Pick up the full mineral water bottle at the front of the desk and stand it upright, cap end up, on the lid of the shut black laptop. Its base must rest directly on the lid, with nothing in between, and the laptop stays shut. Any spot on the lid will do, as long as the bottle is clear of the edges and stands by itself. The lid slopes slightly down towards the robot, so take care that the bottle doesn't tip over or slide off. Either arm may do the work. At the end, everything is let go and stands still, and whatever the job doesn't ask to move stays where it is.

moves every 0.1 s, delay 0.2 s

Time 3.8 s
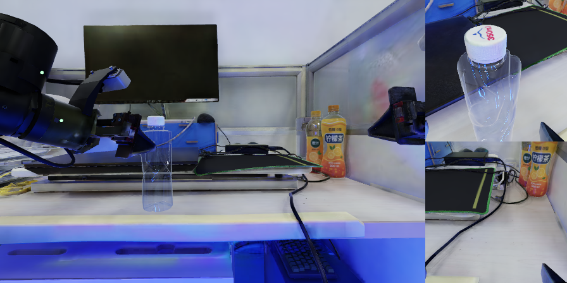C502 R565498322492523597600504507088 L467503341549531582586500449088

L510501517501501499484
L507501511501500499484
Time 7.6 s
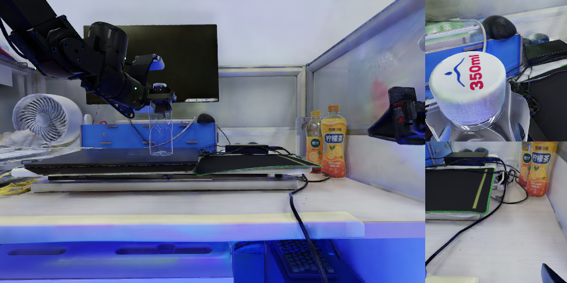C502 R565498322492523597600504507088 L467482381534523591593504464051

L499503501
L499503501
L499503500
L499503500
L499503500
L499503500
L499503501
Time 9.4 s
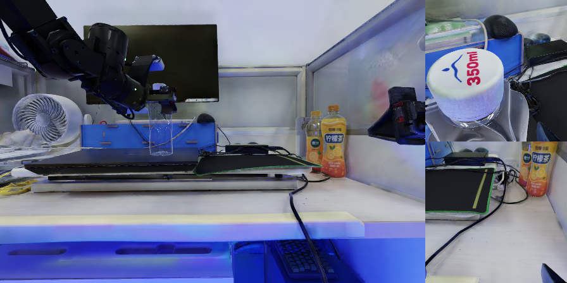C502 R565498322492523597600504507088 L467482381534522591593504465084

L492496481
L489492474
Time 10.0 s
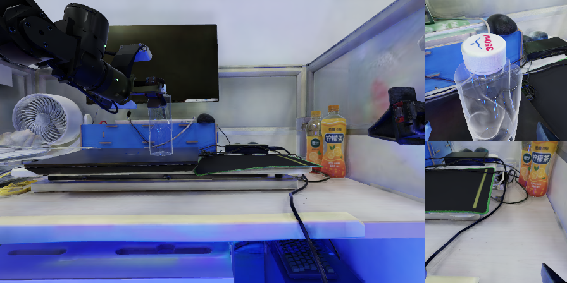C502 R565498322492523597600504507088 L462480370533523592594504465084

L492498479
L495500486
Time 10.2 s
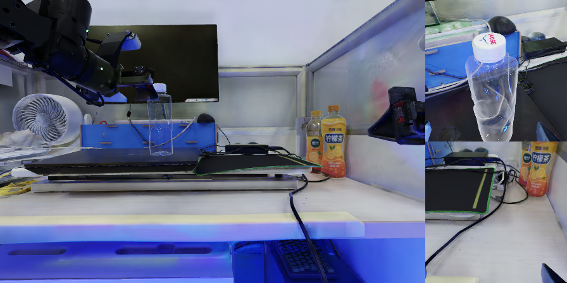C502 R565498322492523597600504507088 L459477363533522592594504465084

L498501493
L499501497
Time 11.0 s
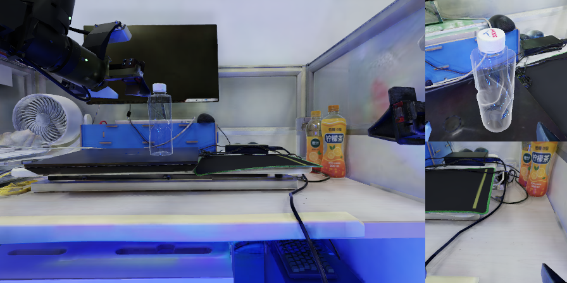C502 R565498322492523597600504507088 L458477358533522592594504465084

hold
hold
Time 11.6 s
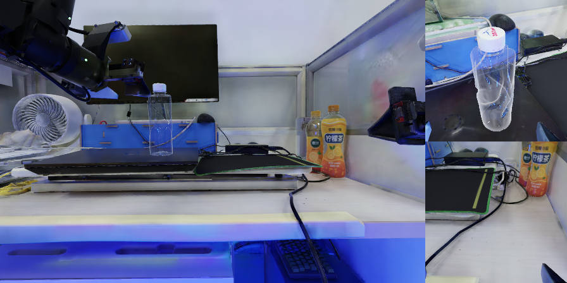C502 R565498322492523597600504507088 L458477358533523591594504465084

done
